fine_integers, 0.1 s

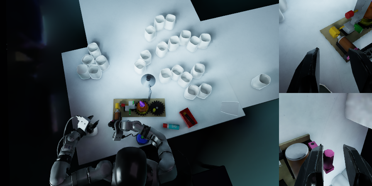R 248 157 73, 16 62 -77, -4 78 62, 25. L 264 234 173, 71 -50 -50, -57 -82 0, 38. Camera 77 -22 1150, 33 0 -94, -1 -100 0
24753,15675,7313,164,28073,9822,2534,26355,23384,17314,23693,-7485,13730,3823

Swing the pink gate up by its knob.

24471,15156,8778,50,28026,9785,2567,26356,23384,17314,23681,-7494,13720,3810
